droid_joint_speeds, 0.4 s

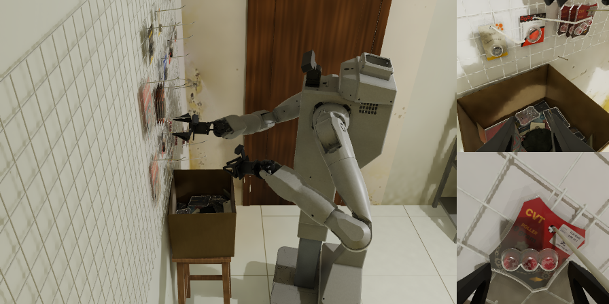R joints -50 -12 59 97 -16 -41 -35, 696 164 1355, 96 27 10, 17 -81 57, 72. L joints -37 49 22 -146 57 30 -14, 426 275 1247, 92 -29 -28, -30 -95 -1, 32. Torso joints -154. Base. Camera 104 1746 2355, 17 -81 -56, -98 -21 0

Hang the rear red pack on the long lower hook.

[-0.05, -0.01, 0.02, -0.08, -0.03, 0.04, -0.01, 0.20, 0.00, 0.00, 0.00, 0.00, 0.00, 0.00, 0.00, 0.64, 0.000, 0.000, 0.000, 0.000]
